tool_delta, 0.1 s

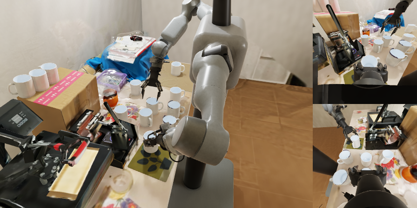R -34 790 1035, -18 79 -58, -95 1 30, 89. L -26 836 763, -40 65 64, 85 1 53, 75. Camera 918, 0 62 78, 100 -1 0

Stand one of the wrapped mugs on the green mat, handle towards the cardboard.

R525502520503499495501 L486499504501499498459
